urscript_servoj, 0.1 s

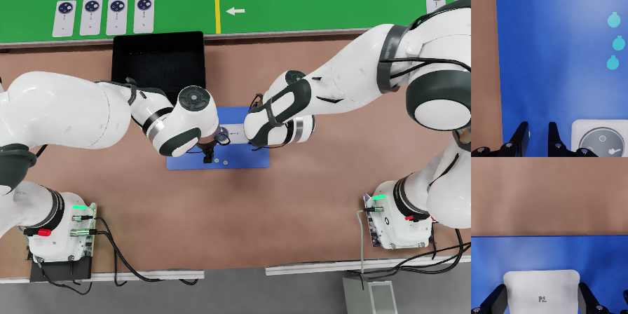R joints 52 25 11 -139 54 178 98, 259 -78 9, 0 28 -96, -100 -1 0, 73. L joints -94 19 23 -138 -18 156 -145, 183 62 42, -1 -2 -100, 100 0 -1, 23. Camera -158 -8 1029, 31 -1 -95, -4 -100 0
servoj([0.9132, 0.4277, 0.1940, -2.4224, 0.9496, 3.1041, 1.7185]) # right
rq_move(46) # right
servoj([-1.6456, 0.3313, 0.4006, -2.4031, -0.3193, 2.7249, -2.5320]) # left
rq_move(189) # left

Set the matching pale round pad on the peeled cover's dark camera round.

rq_move(83) # right
servoj([-1.6973, 0.3473, 0.4232, -2.3627, -0.2700, 2.6753, -2.6217]) # left
rq_move(191) # left
